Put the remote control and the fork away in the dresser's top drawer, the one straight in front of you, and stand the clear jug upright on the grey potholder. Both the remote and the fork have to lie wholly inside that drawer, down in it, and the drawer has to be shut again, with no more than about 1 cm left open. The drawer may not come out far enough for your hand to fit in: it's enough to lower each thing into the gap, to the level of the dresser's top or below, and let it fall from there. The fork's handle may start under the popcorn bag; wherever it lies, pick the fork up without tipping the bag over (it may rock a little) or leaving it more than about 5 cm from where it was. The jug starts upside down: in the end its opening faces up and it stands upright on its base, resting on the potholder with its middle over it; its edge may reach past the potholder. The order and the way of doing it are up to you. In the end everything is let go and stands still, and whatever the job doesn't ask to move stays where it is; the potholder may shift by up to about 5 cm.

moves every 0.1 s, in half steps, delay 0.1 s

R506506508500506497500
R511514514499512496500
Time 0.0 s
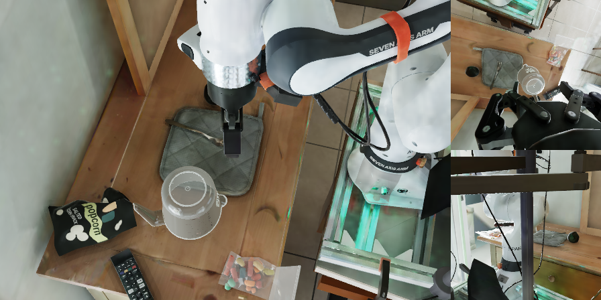C561 R508712371503600491500491400087e625641395

R528532534500528490500
R544546552500542484500
R566568573500562477500
R586584585499576473500
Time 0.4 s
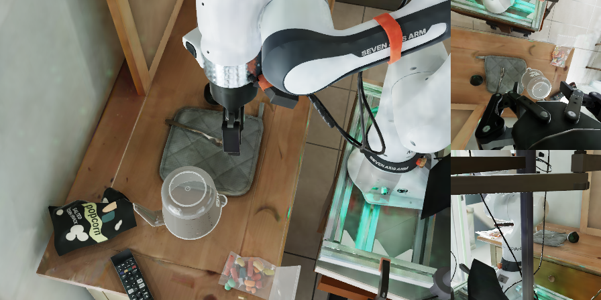C561 R512719377508599491483492402087e626642394

R599594588500586472500
R606600584499592470500
R608602580500594472500
R605602577500594472500
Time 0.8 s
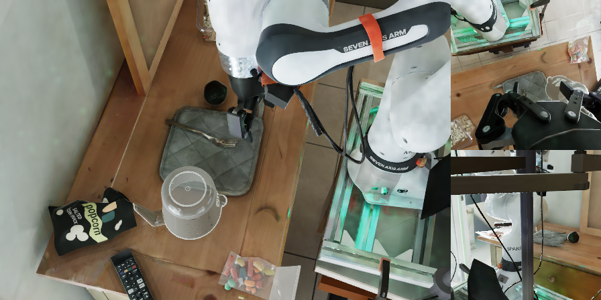C561 R523733390518597487447498415087e628643390

R601598578500594472500
R595592577502596473500
R587584576502596473500
R583576577500596472500
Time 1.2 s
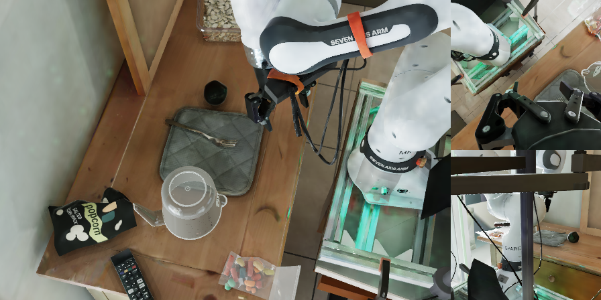C561 R541750404527593475412513454087e628644384

R580564574499594470460
R579556575496594470460
R576548572492592468464
R573540572488592466474
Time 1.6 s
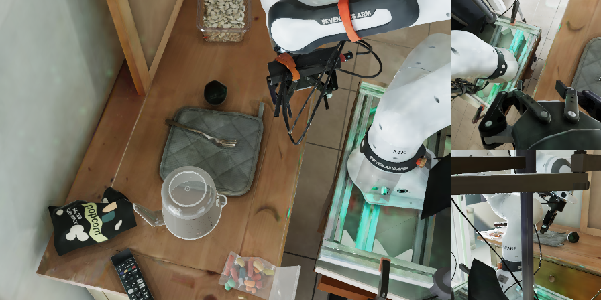C561 R552758414526589462404525492069e624643381

R571536569484592467484
R571532566480590465494
R571532563474590467500
R569534563472590469500
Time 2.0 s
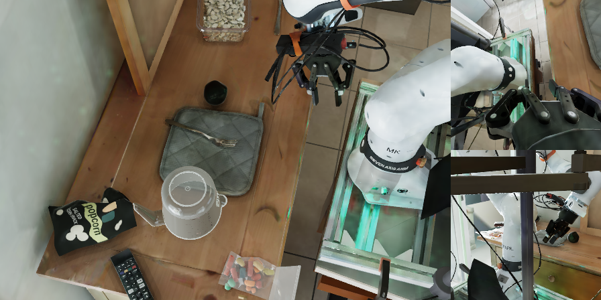C561 R563763423517581444415540533047e615640384

R564540561469590474500
R562548561467590478500
R553560553466590486500
R541570544467592494500
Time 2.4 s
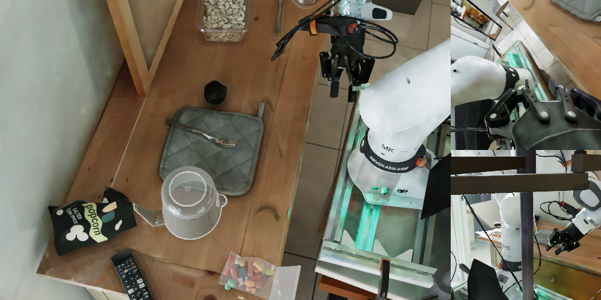C561 R573769430495571430441555559047e606637397

R518578535470594504500
R502582532473594508500
R482582532483592517500
R474580534491592520500
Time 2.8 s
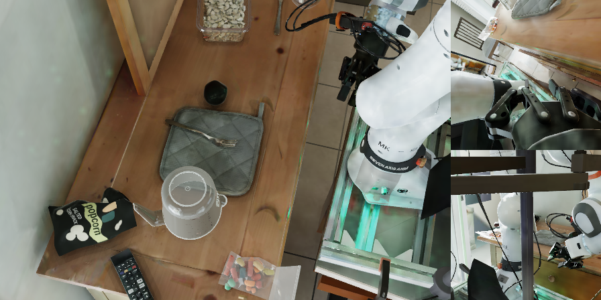C561 R576779434458560431473564572047e603638415

R471572531498582517500
R474564526503572513500
R483544517505552509500
R490530513504536505500
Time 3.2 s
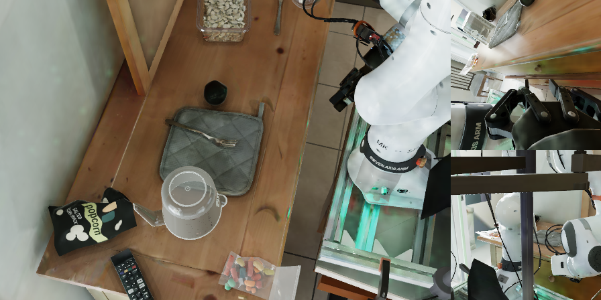C561 R571789438428553454498564577047e601641429

R496516511504520502500
R498508510506510501500
R501504507504506499500
R499502506504504499500
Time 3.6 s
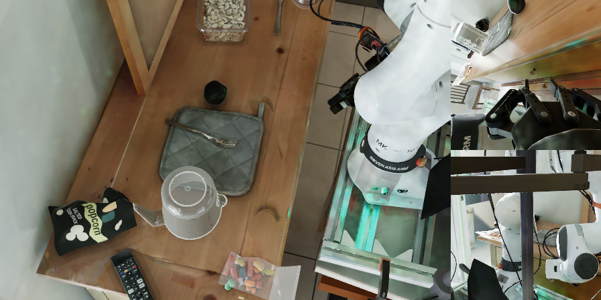C561 R570791439423552462505564577047e601643433

R499502506504504499500
R499502506504504499500
hold
hold
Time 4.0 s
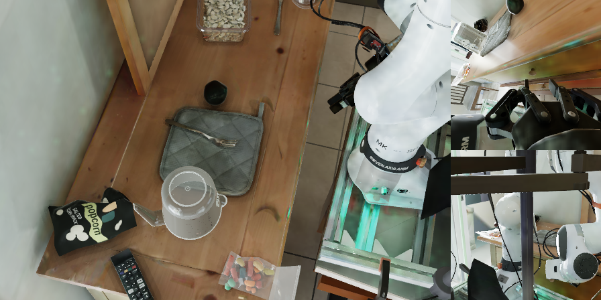C561 R570792440423552463506563577047e601643433

hold
hold
R498496501
R498496501
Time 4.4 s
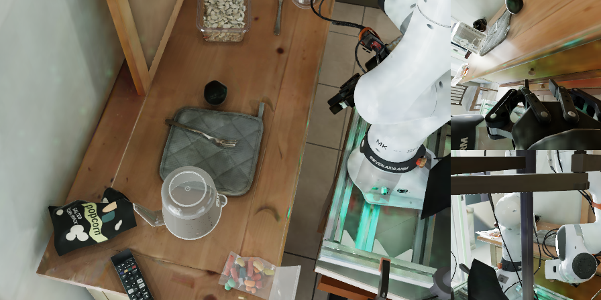C561 R570792440423553464507563577047e601643433

hold
hold
hold
hold
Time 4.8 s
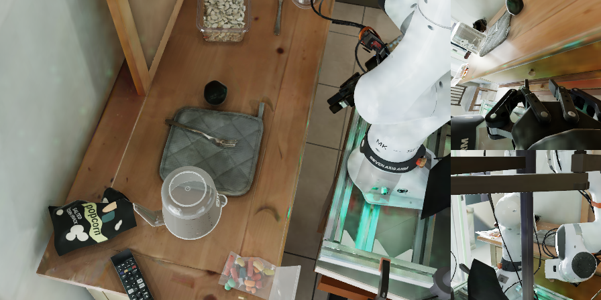C561 R570792440423553465507562578047e601642432

hold
hold
R491514492
R479526483
R463544470497500500500
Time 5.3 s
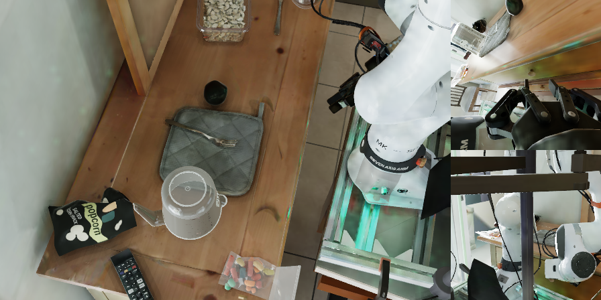C561 R569792440422553466508562578047e601642432

R453560458
R449570449493494498500
R449576446490494498500
R451572452489494499500
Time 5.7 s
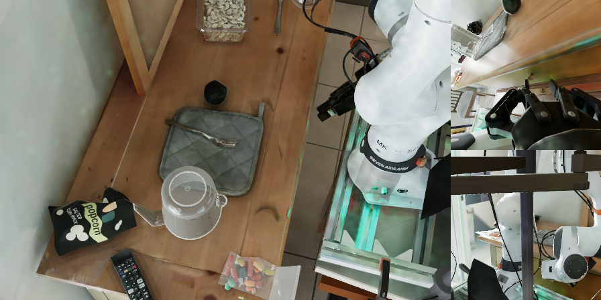C561 R562797436421552468510562578047e597645438

R455568457487494500500
R457562465487496503500
R456560474485498504500
R457554478485498504500
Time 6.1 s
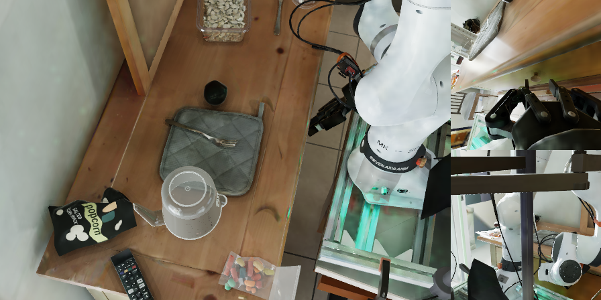C561 R555805430421551466511566574047e590653450

R457548478487498506500
R458542480489498506500
R461536480491498508500
R469528484493496508500
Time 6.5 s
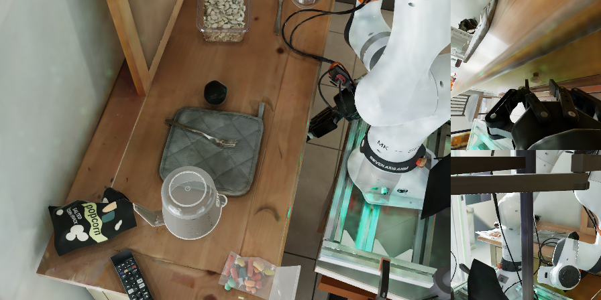C561 R552810427421550465512569571047e586658456

R472524487495496507500
R473522488495498507500
R472522487495498507500
R471520483496498508500
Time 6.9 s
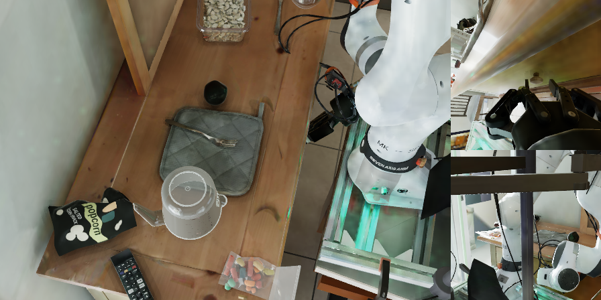C561 R550812426421549464512571570047e585662459

R471522483496496508500
R471522483495496507500
R473520486495496507500
R476516489497496505500
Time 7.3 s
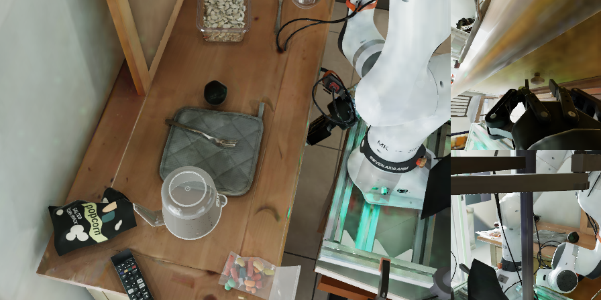C561 R548814424420548464512571569047e583664461

R478512492498496507500
R481510495498498507500
R481508495498498507500
R482508494498498507500
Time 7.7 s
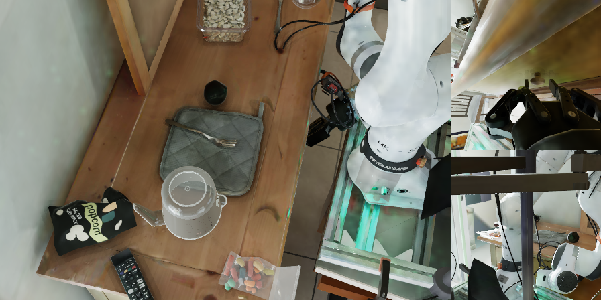C561 R548815424420548463511571569047e582665462

R485508494
R491508495
R495506497
hold
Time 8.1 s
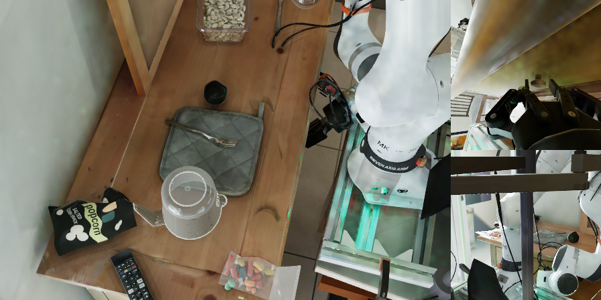C561 R546816423419546462509572569047e581668464

hold
R501496502
R501494502
R501494502
R501494502
R501494502
R501494502
R501494502
R501494502
R501496502
R501496502
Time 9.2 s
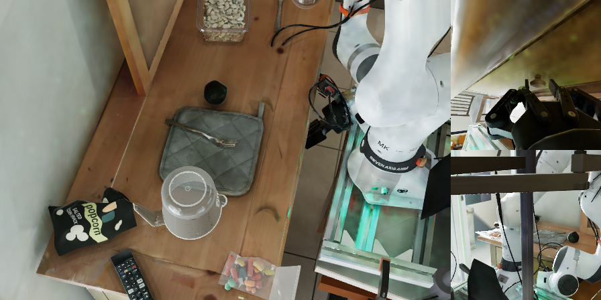C561 R545816423419545462508572568047e580669464

R503496500
hold
hold
hold
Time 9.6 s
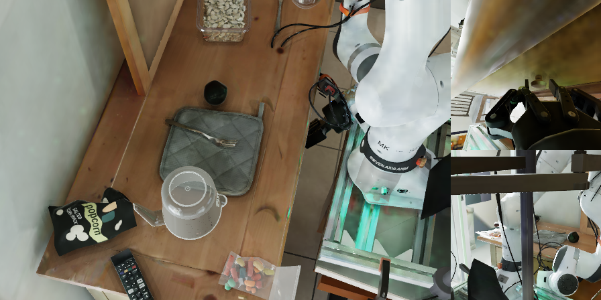C561 R545815423419545462508572569047e581668464

hold
hold
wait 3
R500502500499500498460
R500502500499500498460
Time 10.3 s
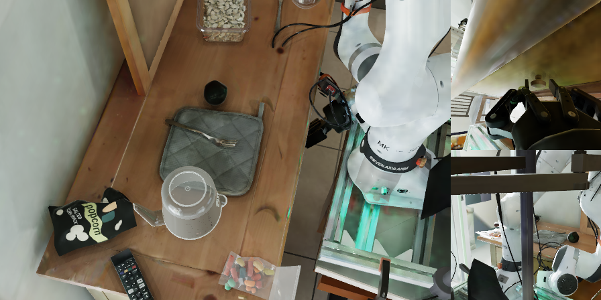C561 R546815423419545462509572569046e581668464

R500502500499500498460
R500502500499500498466
R500504500499500498466
R500504500499500498466
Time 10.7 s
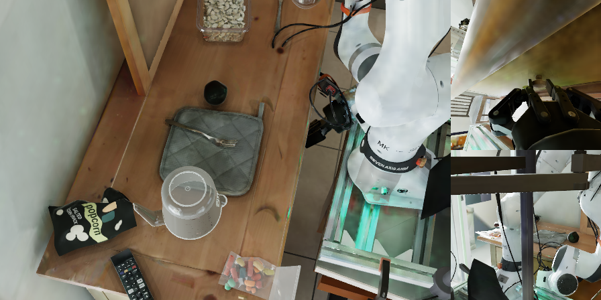C561 R545815423419545462509572569034e581668463

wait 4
R512504498501496494490
R522504495501492489490
R539504491502488480490
R554504487506482472490
R569504483508478465490
R579504480511474463490
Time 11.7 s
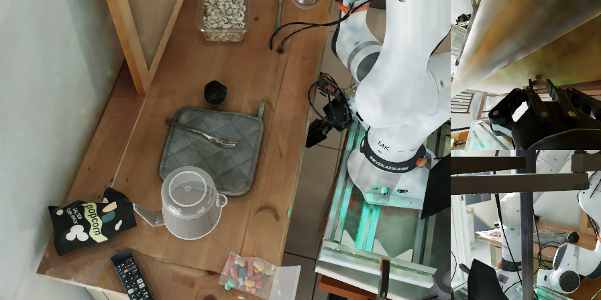C561 R547815423423549460510572569034e580665461

R585504481513472462490
R586504480513468462490
R586506480512466464490
R586506480511466466490
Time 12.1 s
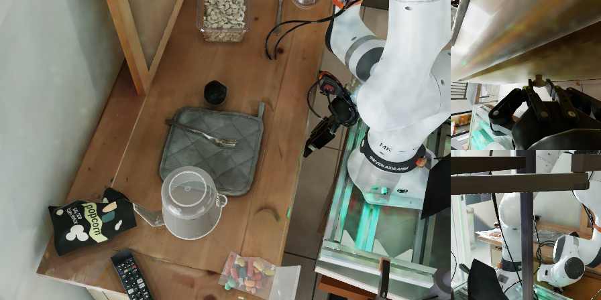C561 R556815421437562454513567573034e578657453

R583506479506466469490
R579506480504468473490
R566506483502474480490
R558506486502478483490
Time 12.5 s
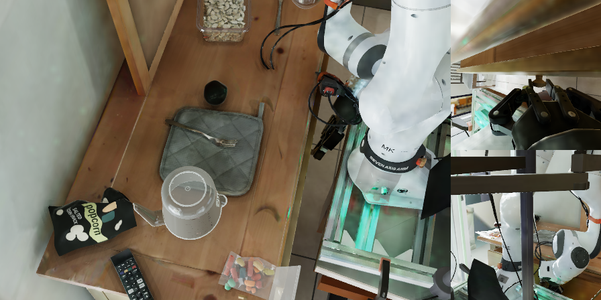C561 R564815419451570448513565575033e577653447

R553506486500480484490
R551506487499482486490
R547506488498484488490
R547506488498484488490
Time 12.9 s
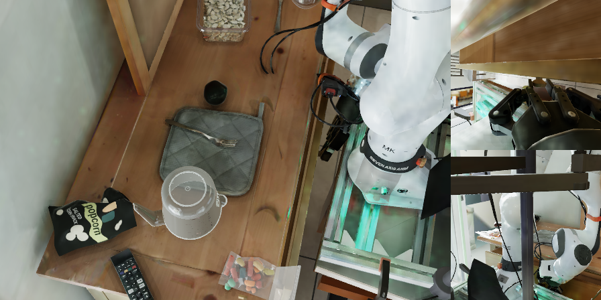C561 R568815418458572445512565575033e577652445

R547506488498484488490
R547506488498484488490
R542506489500486490490
R535506490499488493490
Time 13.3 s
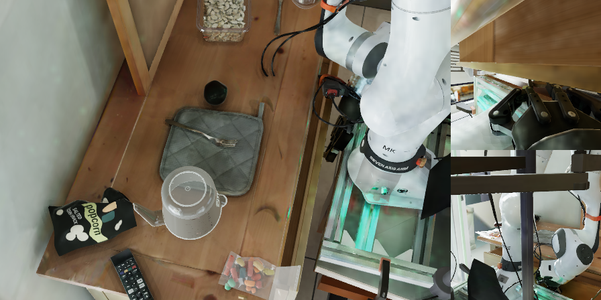C561 R571815417462572442511565575033e576652445

R529506492499490493490e483504498
R528506493501490494490e483506498
R527506492501490494490
R525506493499492496490
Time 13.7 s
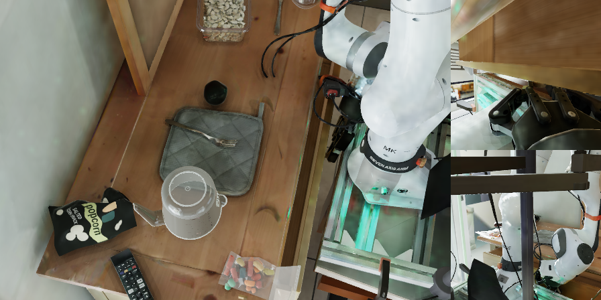C561 R572815417464573442511565575033e576652444

R525506493500492497490
R525506493500492497490
R525506493500492497490
R513502497500496497514
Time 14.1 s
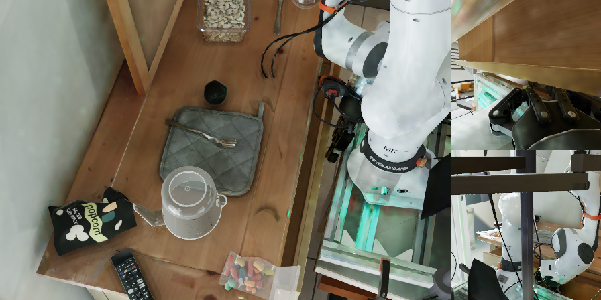C561 R572815417464573442511565575033e575652444

R500500500500500500510
R500500500500500500511
hold
R503490510501500504500
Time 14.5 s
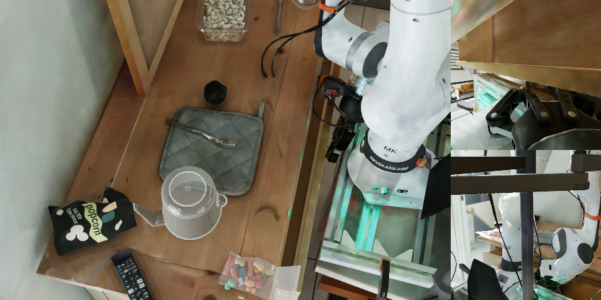C561 R572815417464573442512565575044e576651444

R506480521
R509470531501500507500
R512460534499500508500
R513452541499502511500
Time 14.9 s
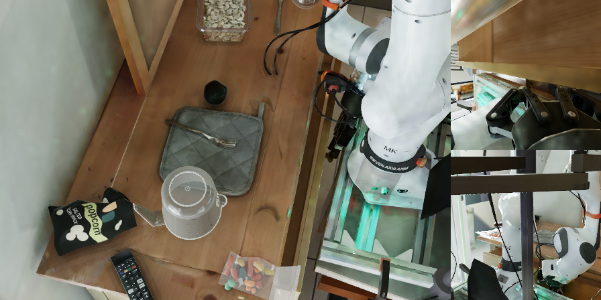C561 R573814420463574443512565575044e578650442

R514444546499502511500
R515436557497502512500
R513428567497504512500
R510422579498506514460
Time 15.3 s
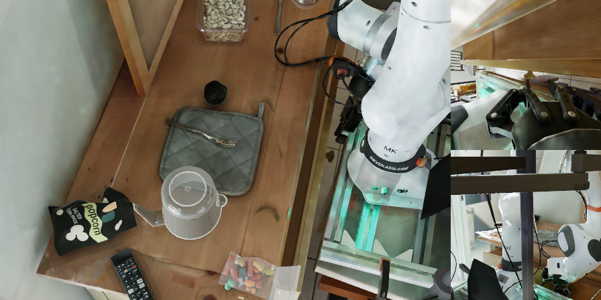C561 R577808428462573443512565575044e585645437

R512418585500506513460
R514414594501506514460
R518410599501508514470
R514414604504510517480
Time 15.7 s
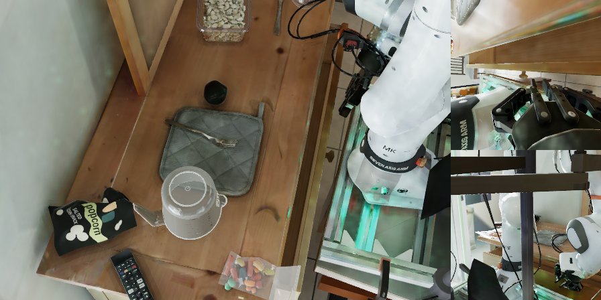C561 R579798442456572447512564576015e594641430

R511420604505510519490
R493444593508510519500
R475466584509512521500
R459490561506510521500
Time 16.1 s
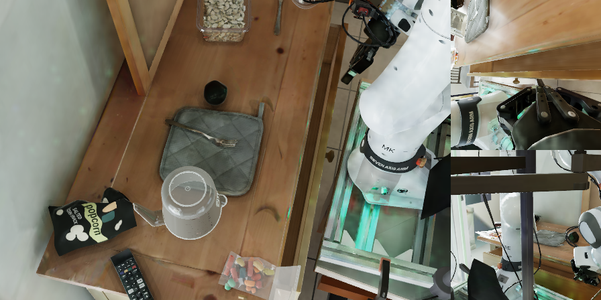C561 R579788459447572455514560579000e599640425

R453508543506508521500
R461524518504500515500
R467536501500496510500
R474540490499494506500
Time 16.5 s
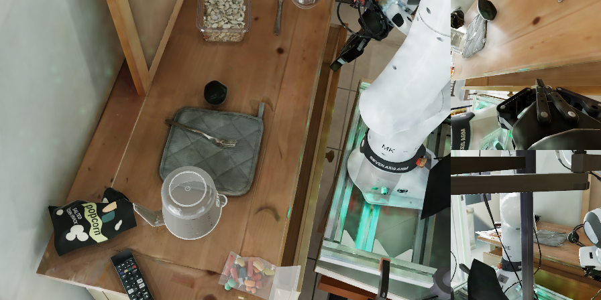C561 R572788466438569463516558580000e597641428

R477544488499492506500
R480544488500492503500
R483544488501492502500
R491534492503492500500
